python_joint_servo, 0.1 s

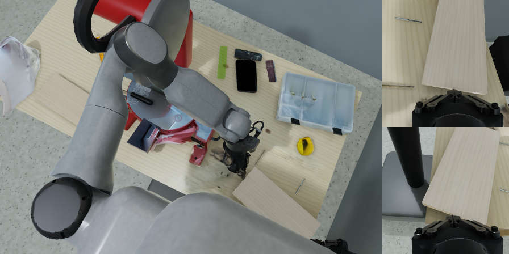R joints 28 -26 -97 106 8 25 -53, 184 -398 34, 9 50 -86, 99 5 14, 0. L joints 152 77 -81 -96 -74 24 23, 272 -108 34, -30 -44 -84, -95 18 25, 0. Camera 100 19 1022, 25 13 -96, 44 -90 0
right.servo_j([0.488, -0.453, -1.684, 1.856, 0.132, 0.428, -0.932])
right.gripper.move(0.000)
left.servo_j([2.649, 1.343, -1.408, -1.668, -1.300, 0.419, 0.393])
left.gripper.move(0.000)

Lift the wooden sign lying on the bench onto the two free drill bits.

right.servo_j([0.501, -0.418, -1.690, 1.851, 0.163, 0.422, -0.930])
left.servo_j([2.649, 1.343, -1.416, -1.649, -1.295, 0.401, 0.423])
